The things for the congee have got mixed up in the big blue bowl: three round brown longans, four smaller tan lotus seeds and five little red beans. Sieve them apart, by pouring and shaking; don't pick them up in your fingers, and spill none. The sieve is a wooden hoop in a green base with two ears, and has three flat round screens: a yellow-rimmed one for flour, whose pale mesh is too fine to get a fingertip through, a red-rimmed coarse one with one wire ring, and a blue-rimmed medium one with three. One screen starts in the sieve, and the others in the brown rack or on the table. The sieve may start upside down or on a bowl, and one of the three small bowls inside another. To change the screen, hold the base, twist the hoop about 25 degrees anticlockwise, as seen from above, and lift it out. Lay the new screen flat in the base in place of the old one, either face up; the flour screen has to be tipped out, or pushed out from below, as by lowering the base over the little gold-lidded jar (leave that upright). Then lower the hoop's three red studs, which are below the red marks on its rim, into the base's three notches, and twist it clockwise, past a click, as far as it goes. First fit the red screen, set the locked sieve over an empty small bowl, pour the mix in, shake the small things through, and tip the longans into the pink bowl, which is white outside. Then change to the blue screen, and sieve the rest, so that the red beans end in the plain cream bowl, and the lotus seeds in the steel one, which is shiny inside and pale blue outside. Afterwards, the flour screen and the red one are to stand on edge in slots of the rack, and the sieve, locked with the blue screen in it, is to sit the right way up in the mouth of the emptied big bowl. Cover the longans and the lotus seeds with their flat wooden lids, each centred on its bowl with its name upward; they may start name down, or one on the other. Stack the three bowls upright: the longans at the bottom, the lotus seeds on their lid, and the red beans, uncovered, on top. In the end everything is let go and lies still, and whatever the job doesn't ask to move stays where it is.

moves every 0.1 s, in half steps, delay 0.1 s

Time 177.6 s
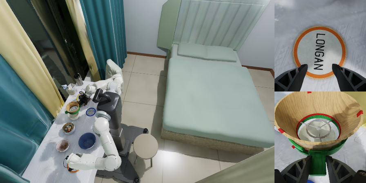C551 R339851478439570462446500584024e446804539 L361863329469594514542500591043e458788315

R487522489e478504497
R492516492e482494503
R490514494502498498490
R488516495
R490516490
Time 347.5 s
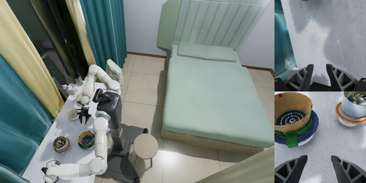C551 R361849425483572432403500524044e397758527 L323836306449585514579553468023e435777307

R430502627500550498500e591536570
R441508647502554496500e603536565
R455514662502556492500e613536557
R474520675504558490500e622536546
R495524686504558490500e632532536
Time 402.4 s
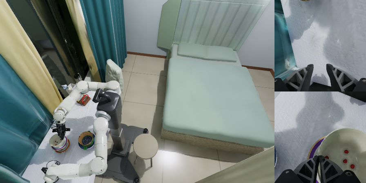C551 R329836376496584445402485484003e374764474 L323836306449585514579553468023e435777307

R500508504
R500508504
R500508506
R500508506
R500508504
R500508504
R500508506
R500508506
R500508504
R500508504
R500508504502500500521
R500508504502500500521
R500502502500500500514
R498496500
R498496500
R498496500
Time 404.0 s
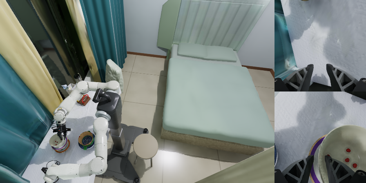C551 R329837377497584446402486483022e374764474 L323836306449585514579553468023e435777307

R498496500
R498486506
R499476512
R499468516
R501468516
R501470516
R499470516
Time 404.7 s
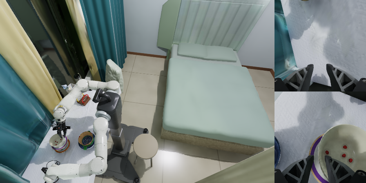C551 R329832380497584446402485483022e374762478 L323836306449585514579553468023e435777307

R507476516
R515482513
R517486511
R515486511
R513486511
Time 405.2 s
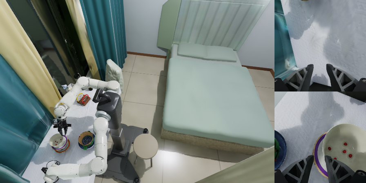C551 R332829384497584446402486483022e375759483 L323836306449585514579553468023e435777307

R512488509
R508490508
R508490506
R508490506
R508490506
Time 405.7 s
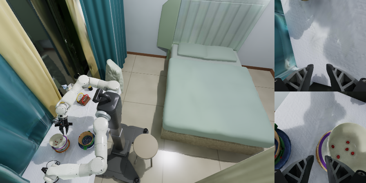C551 R335827386497584446402486483022e375757487 L323836306449585514579553468023e435777307

R506490506
R504490506
R504492506
R504492506
R504492504
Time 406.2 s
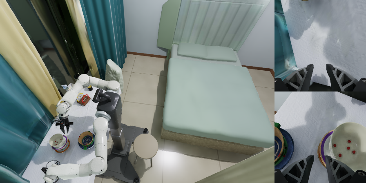C551 R336826388497584446402486483022e376757489 L323836306449585514579553468023e435777307

R504492504
R504492504
R504492504
R504492504
R504492504
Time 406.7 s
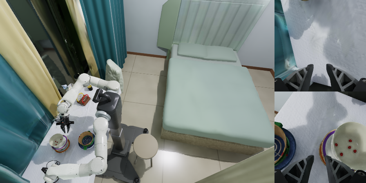C551 R338825389497584446402486483022e376756491 L323836306449585514579553468023e435777307

R504492504
R504492504
R504492504
R502494502
R500494500
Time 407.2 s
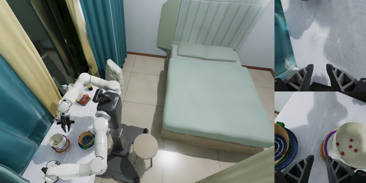C551 R339825390497584446402486483022e377756492 L323836306449585514579553468023e435777307

R498496500
R498496500
hold
hold
hold
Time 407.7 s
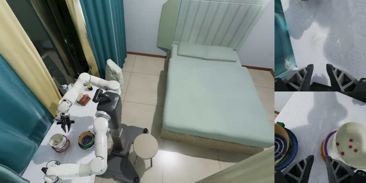C551 R339824390497584446402485483022e377755492 L323836306449585514579553468023e435777307

hold
hold
hold
hold
hold
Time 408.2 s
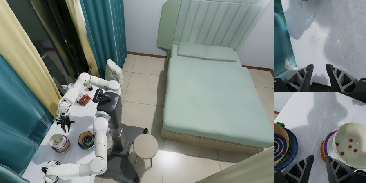C551 R339824390497584446402485483022e377755492 L323836306449585514579553468023e435777307

hold
hold
hold
hold
hold
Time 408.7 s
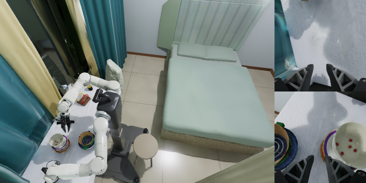C551 R339824390497584446402485483022e377755492 L323836306449585514579553468023e435777307

done
